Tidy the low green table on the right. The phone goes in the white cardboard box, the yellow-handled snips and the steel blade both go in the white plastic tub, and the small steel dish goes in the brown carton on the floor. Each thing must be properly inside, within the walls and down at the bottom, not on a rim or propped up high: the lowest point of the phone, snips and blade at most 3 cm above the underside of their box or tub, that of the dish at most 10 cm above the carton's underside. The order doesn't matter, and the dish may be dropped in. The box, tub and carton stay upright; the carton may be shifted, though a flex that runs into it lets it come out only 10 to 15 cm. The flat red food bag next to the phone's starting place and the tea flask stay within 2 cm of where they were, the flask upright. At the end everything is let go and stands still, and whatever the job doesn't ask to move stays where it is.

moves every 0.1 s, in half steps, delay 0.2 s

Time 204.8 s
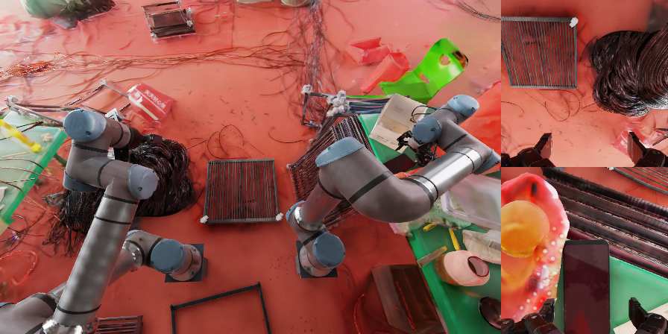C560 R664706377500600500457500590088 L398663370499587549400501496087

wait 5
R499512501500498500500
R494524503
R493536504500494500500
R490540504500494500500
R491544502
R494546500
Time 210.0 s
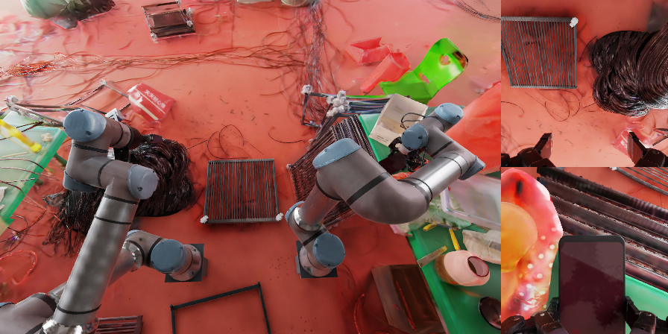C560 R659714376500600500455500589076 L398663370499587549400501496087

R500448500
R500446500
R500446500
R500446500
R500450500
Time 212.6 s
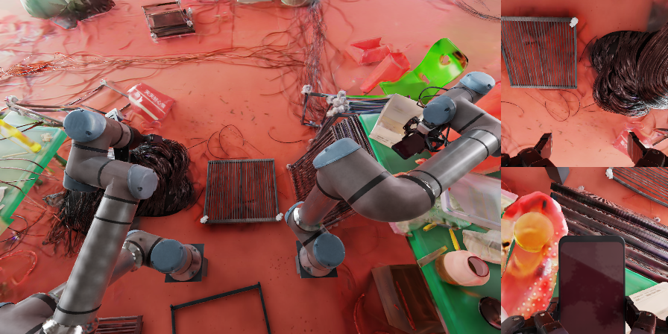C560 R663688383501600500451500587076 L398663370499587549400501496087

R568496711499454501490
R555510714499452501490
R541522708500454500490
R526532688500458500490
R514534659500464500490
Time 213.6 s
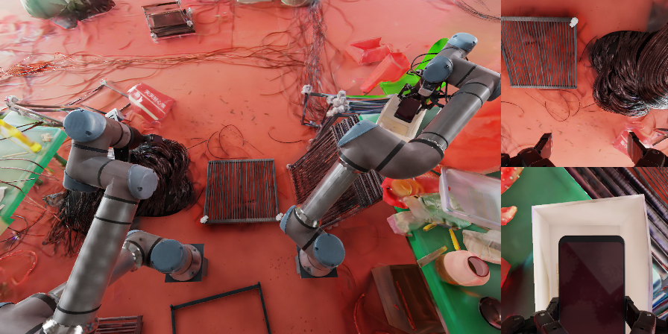C560 R676688433500600500421500562076 L398663370499587549400501496087

R500508506
R500508503
R500506503
R500506503
R501506501
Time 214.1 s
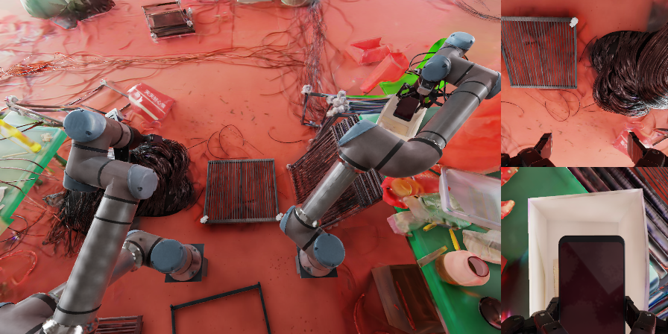C560 R676689435500600500420500560076 L398663370499587549400501496087

R501506501
R500508500
R500508500
R500508500
R500508500
R501506501
R501506501
R501504501
R501504501
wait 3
R499512496
R496522490500498500490
R496528487
R496532487
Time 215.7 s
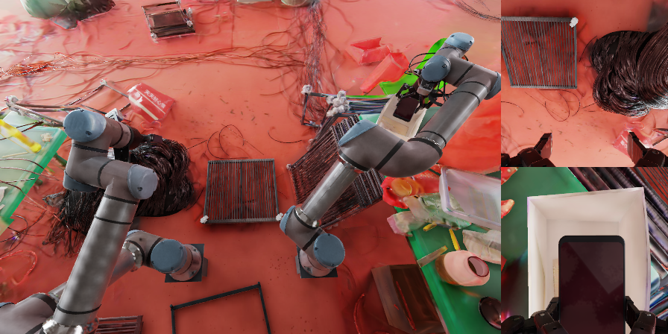C560 R676690435500600500420500560076 L398663370499587549400501496087

R498534489
R499540493
R499542496
R500544497
R500544497
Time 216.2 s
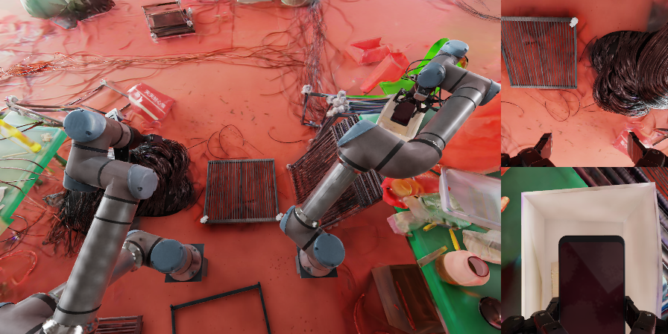C560 R675696433500600500420500559076 L398663370499587549400501496087

R500544497
R499544499
R499534499
R499534499
R499534499
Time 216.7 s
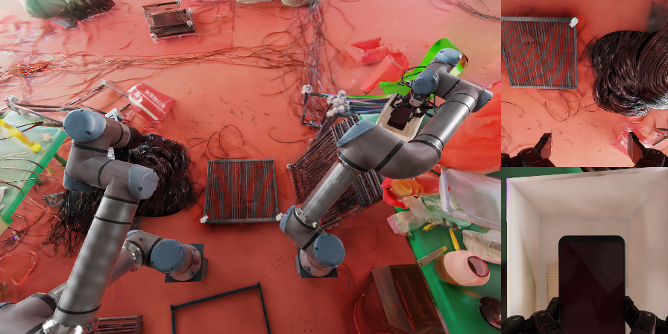C560 R675703433500600500420500559076 L398663370499587549400501496087

R499538499
R499540499
R499542499
R499544499
R499544499
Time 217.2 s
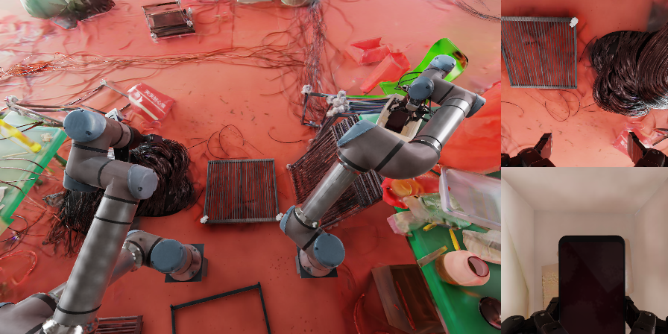C560 R675710433500600500420500559076 L398663370499587549400501496087

R499544499
R499534499
R499524499
R499514499
R499508499
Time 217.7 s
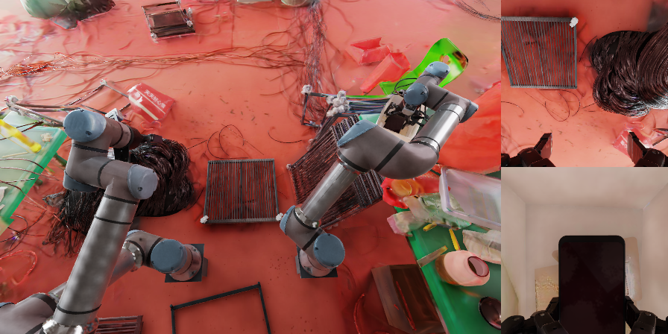C560 R675716433500600500420500559076 L398663370499587549400501496087

R500504500
R500502500500500500514
R500498500500500500508
R500498500500500500508
R500498500500500500508
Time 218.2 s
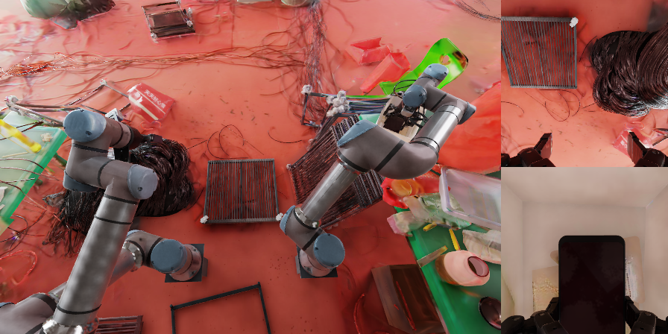C560 R675717433500600500420500559076 L398663370499587549400501496087

R500496500500500500508
hold
R500484500
R500472500
R500460500
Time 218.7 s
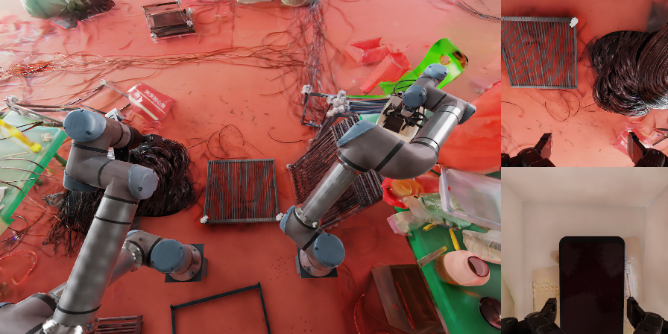C560 R675717433500600500420500559084 L398663370499587549400501496087

R500452500
R500448500
R500446500
R499444499
R499442499
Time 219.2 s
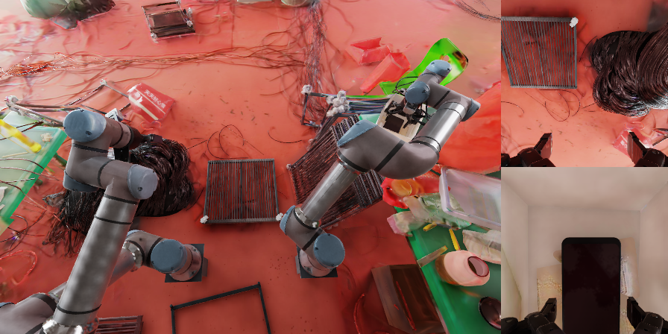C560 R675713433500600500420500559084 L398663370499587549400501496087

R499442499
R500442500
R500442500
R500442500
R500444500
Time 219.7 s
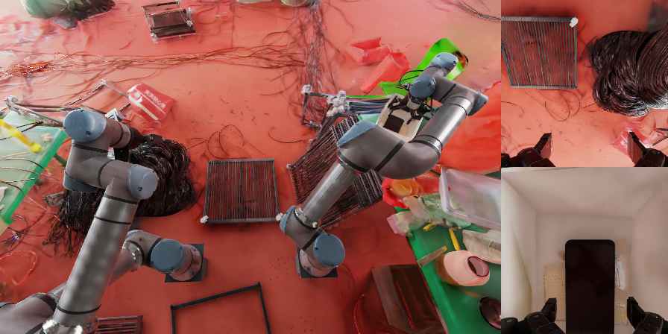C560 R675706433500600500420500559084 L398663370499587549400501496087

R499446499
R499448499
R499450499
R500450500
R500450500
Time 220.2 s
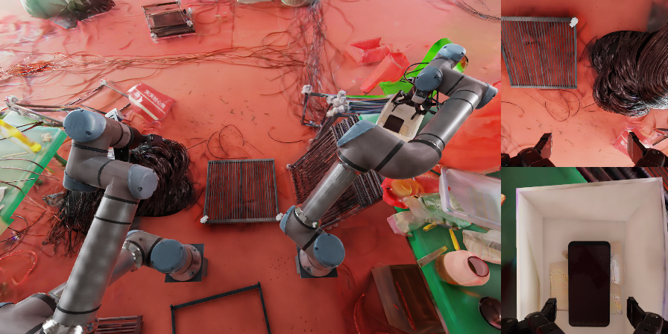C560 R675697433500600500420500559084 L398663370499587549400501496087

R500462500
R500472500
R500484500
R500492500
R500496500
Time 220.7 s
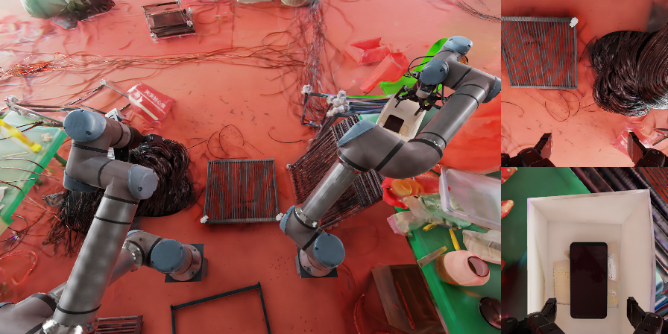C560 R675691433500600500420500559084 L398663370499587549400501496087

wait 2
R508496488
R525488456500502500500
R553476407500506500500
R582460343500512500500
R603444276501516499500
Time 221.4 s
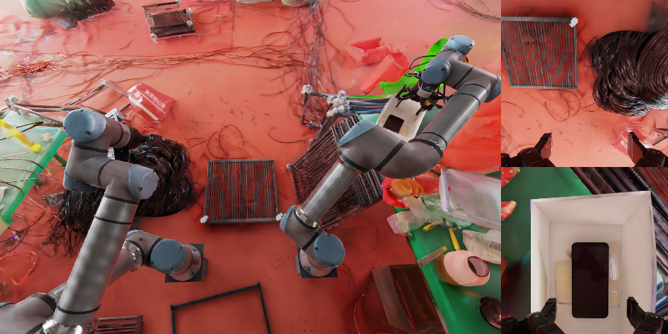C560 R677691432500600500420500560084 L398663370499587549400501496087

R586454308501514499500
R587448261501516499500
R580448214500520500500
R560458261500516500500
R547456211500522500500
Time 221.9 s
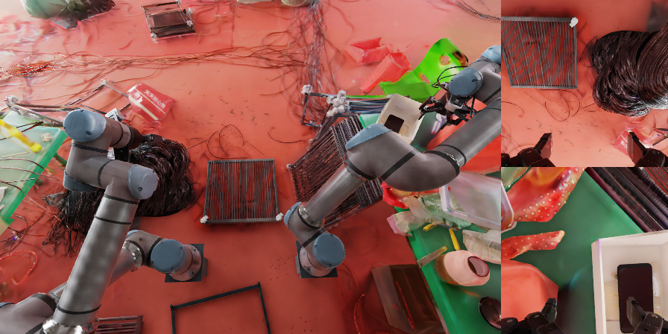C560 R690684404500600500424500565084 L398663370499587549400501496087

R526470283500516500500
R511470230501520499500
R501478295501516499500
R479482240501520499500
R477488300500516500500
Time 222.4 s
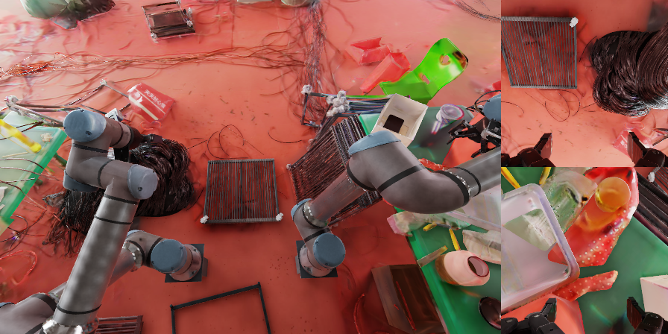C560 R697679365499600500431500572084 L398663370499587549400501496087

R450494252500520500500
R416504221500524500500
R425504269500520500500
R393516255499524499500
R367530259499526499500
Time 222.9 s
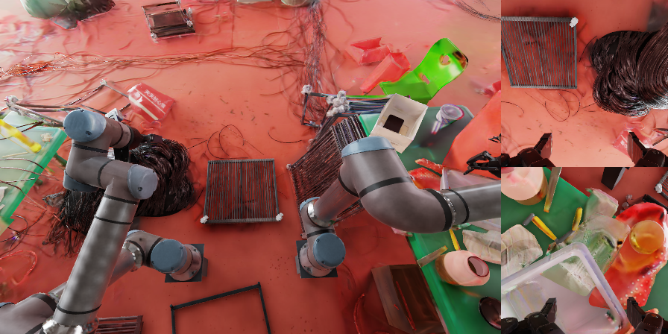C560 R692677328499600500439499579084 L398663370499587549400501496087

R389528313499520499500
R367542316501522499500
R355552332501522499500
R342564341501524499500
R342570360500524500500
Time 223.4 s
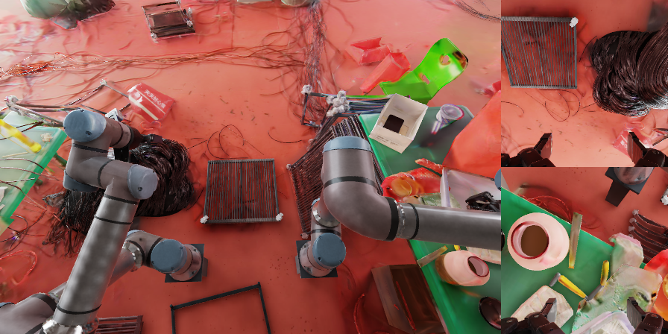C560 R676681295500600500448500586084 L398663370499587549400501496087

R355570389500522500500
R379564415500518500500
R410550444500514500500
R442534466499508499500
R467520481
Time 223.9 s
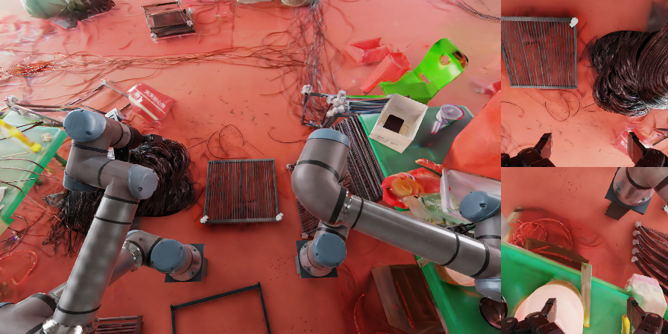C560 R654691275500600501459499591084 L398663370499587549400501496087

R484510491
R492504497
R496502498
hold
hold
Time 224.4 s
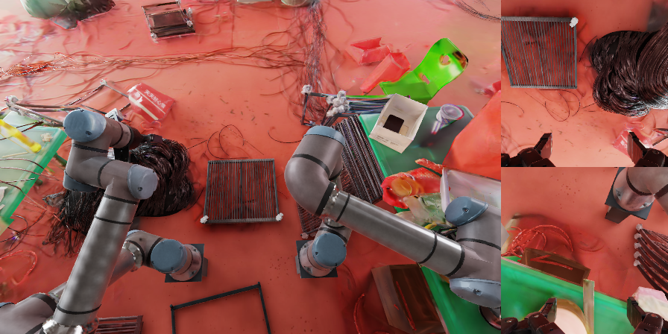C560 R648694271500600500461500592084 L398663370499587549400501496087

hold
hold
R501510501500500500460
R501522501500500500460
R501534501500500500460
R501542501
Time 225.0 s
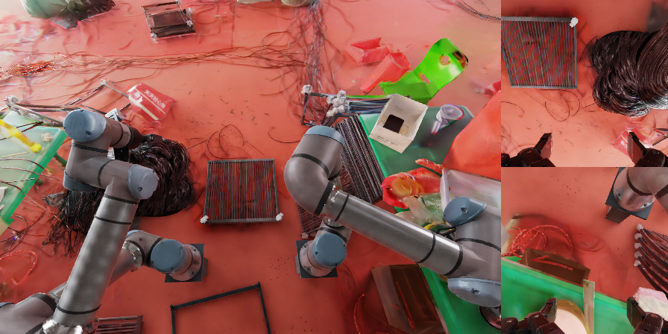C560 R648694271500600500461500592084 L398663370499587549400501496087

R501546501501500501461
R501548501501500501476
R501538501500500500491
R501538501500500500492
R501540501
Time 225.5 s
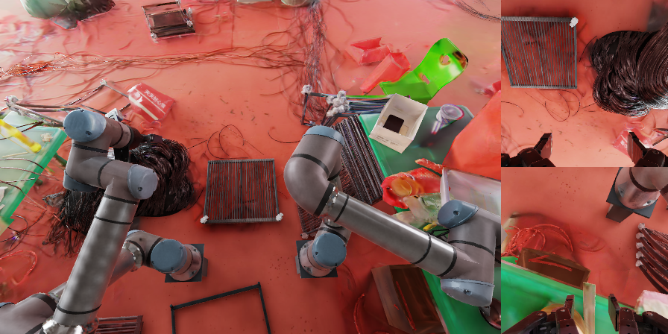C560 R648700271500600500461500592042 L398663370499587549400501496087

R501544501
R501546501
R501548501
R501550501
R501538501
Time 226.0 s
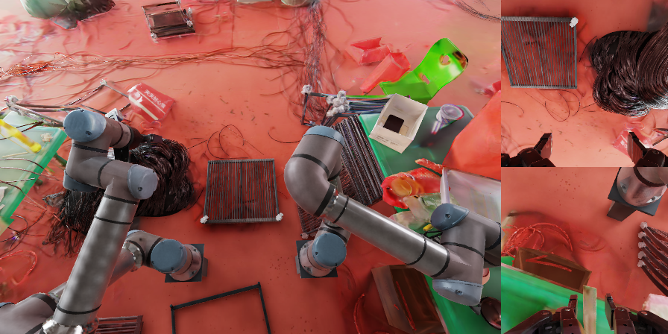C560 R648706272500600500461500592036 L398663370499587549400501496087

R501540501
R501540501
R501544501
R500548500
R499540501
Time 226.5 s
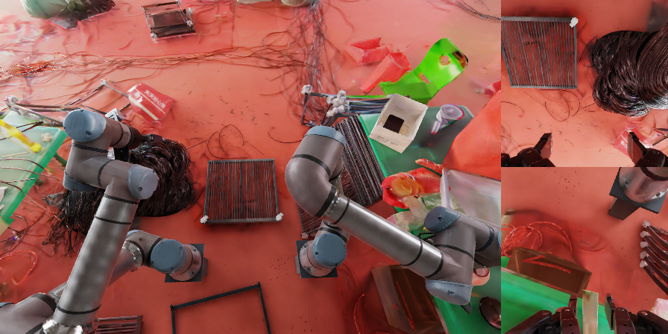C560 R649713272501600500461500592036 L398663370499587549400501496087

R499530501
R500518500
R500512500
R500508500
R500506500
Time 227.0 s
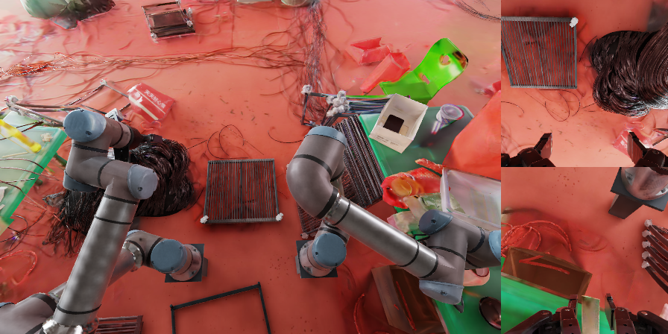C560 R648718272501600500461500592036 L398663370499587549400501496087

R500506500
R500504500
R500504500
R500502500501500501464
R500502500501500501464
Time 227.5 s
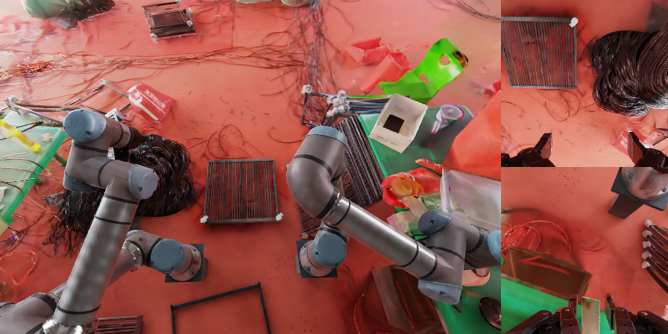C560 R648719272500600500461500592036 L398663370499587549400501496087

R500500500501500501464
hold
R501498501500500500473
R501498501500500500482
R490494504500500500483
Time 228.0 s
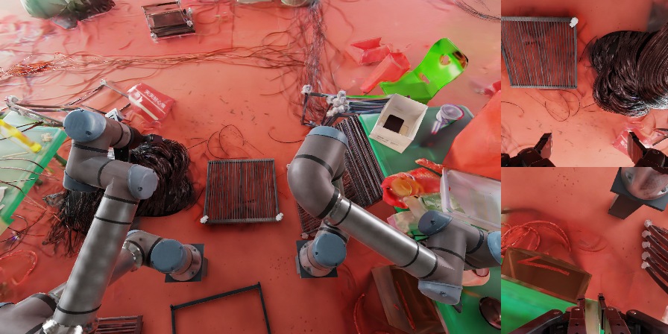C560 R648719272500600500461500592018 L398663370499587549400501496087

R480490507500500500482
R475490509
R471482510
R474474510
R474466510
R480470507
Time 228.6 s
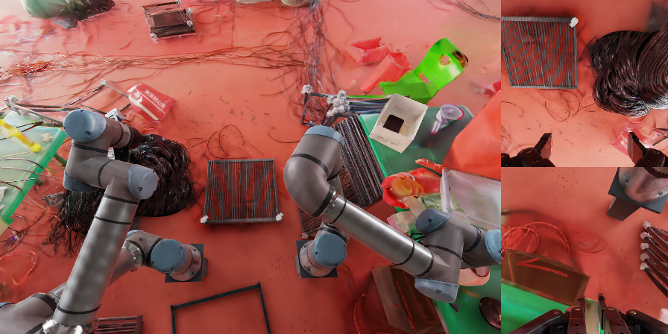C560 R646718273500600500461500592018 L398663370499587549400501496087

R487464504
R491460502
R496456501
R499452501
R500450500
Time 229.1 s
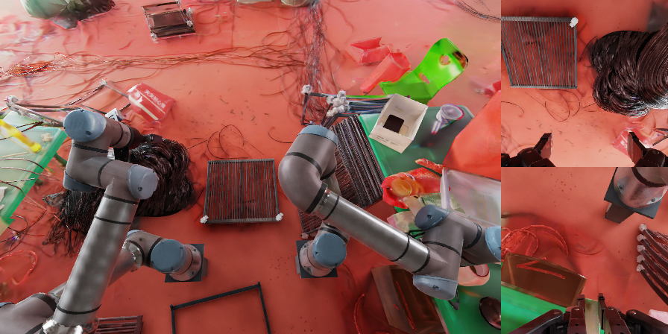C560 R643713274500600500461500592018 L398663370499587549400501496087

R500448500
R500458500
R500458500
R500458500
R500454500
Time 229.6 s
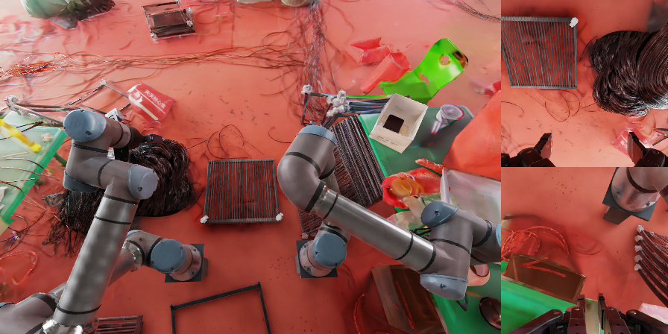C560 R643707274500600500461500592018 L398663370499587549400501496087

R500450500
R500448500
R500448500
R500460500
R500472500
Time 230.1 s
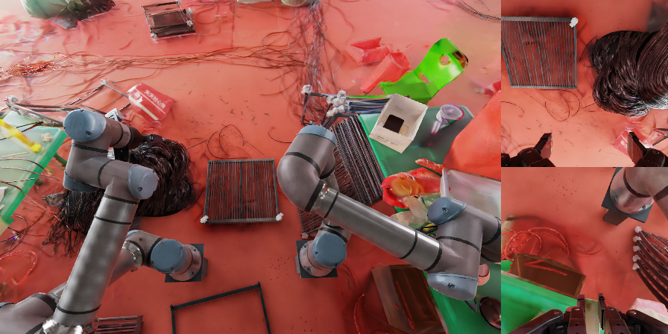C560 R643700274500600500461500592018 L398663370499587549400501496087

R500482500
R500490500
R500496500
hold
hold
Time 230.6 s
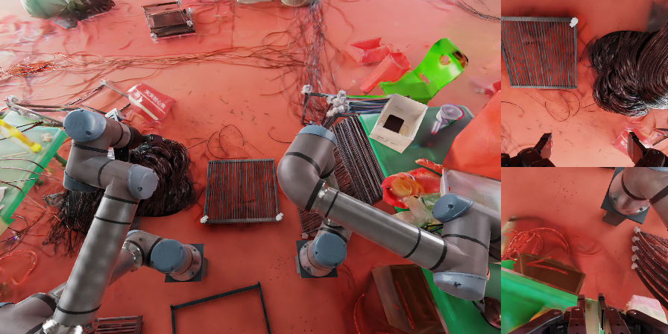C560 R643696274500600500461500592018 L398663370499587549400501496087

R504498502
R518494505500504500490
R539484511500508500490
R566476519500514500490
R595468531500520500490
R621464545500526500490
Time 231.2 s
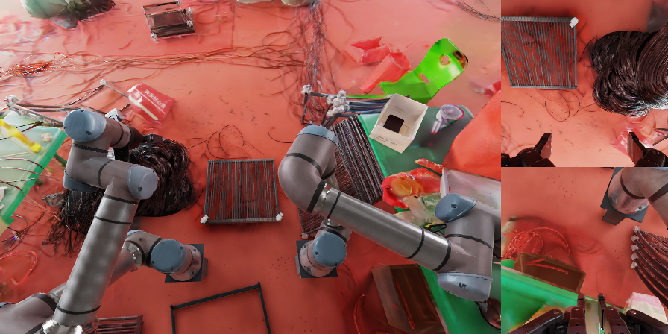C560 R645695274500600500462500593018 L398663370499587549400501496087

R642464563500530500490
R664468584500534500490
R677474608499538499490
R684484631499540499490
R686496653499540499490
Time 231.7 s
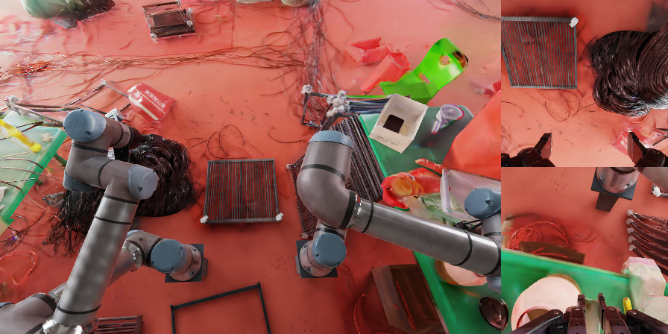C560 R663689281500600500475500597018 L398663370499587549400501496087

R680508671501540499490
R668518685501538499490
R651526690501536499490
R630532687500534500490
R607536673500530500490
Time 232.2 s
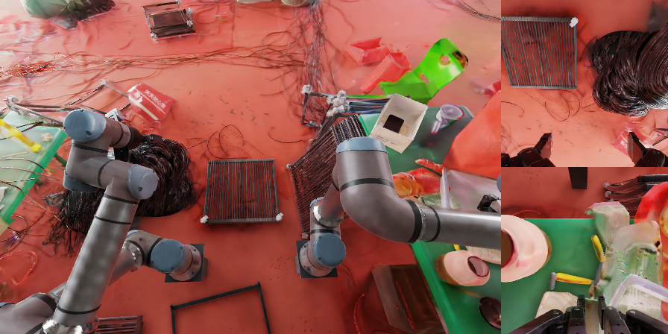C560 R690689303500600500495500600018 L398663370499587549400501496087

R582534649500524500490
R558528612500518500490
R535520576500512500490
R519512545500506500490
R510508523
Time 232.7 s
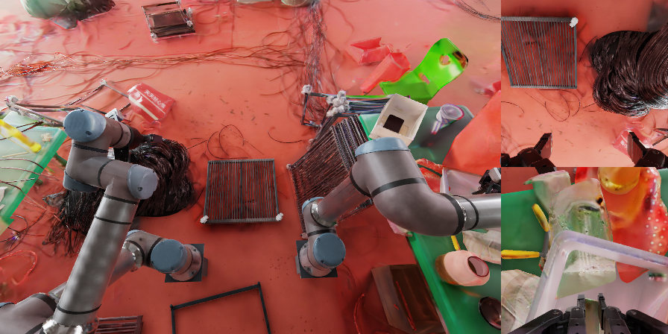C560 R705693327500600500510500600018 L398663370499587549400501496087

R505504512
R503502506
R501502504
hold
hold
